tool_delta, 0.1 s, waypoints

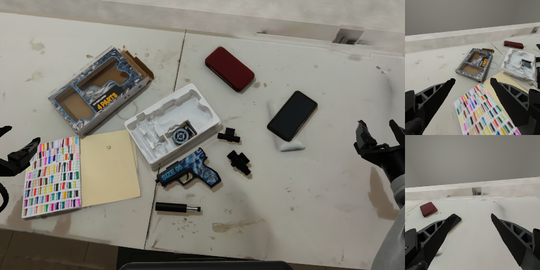R 419 656 283, -2 37 93, 99 11 -2, 82. L -420 643 249, 28 59 76, 93 2 -36, 82. Camera 806, 0 93 36, 100 0 0

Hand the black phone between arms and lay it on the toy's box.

R500496529492502511500
